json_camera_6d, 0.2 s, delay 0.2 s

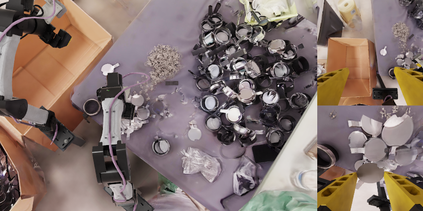R -153 33 1188, -1 27 96, 99 13 -3, 56. L -355 -266 1019, 32 -13 94, 77 62 -17, 94. Camera 1240, 0 -25 -97
{"right": {"position": [-0.153, 0.033, 1.188], "rotation": [0.136, -0.954, 0.266, 0.991, 0.133, -0.030], "gripper": 0.056}, "left": {"position": [-0.355, -0.266, 1.019], "rotation": [0.558, -0.776, -0.292, 0.767, 0.617, -0.174], "gripper": 0.094}}

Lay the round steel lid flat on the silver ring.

{"right": {"position": [-0.207, 0.015, 1.187], "rotation": [0.064, -0.966, 0.251, 0.998, 0.064, -0.012], "gripper": 0.015}, "left": {"position": [-0.355, -0.266, 1.019], "rotation": [0.558, -0.776, -0.293, 0.767, 0.617, -0.174], "gripper": 0.094}}
